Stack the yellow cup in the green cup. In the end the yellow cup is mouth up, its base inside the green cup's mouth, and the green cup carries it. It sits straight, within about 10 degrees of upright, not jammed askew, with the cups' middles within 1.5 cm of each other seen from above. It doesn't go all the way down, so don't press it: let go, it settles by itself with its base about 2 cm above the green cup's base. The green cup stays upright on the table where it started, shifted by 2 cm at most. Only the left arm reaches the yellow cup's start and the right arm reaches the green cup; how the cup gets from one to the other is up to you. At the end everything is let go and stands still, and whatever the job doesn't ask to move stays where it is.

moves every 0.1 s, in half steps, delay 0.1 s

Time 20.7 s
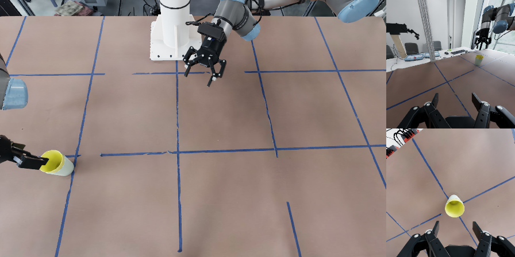C565 R389659297510598519412500547088 L507656363460550423411501546088

done
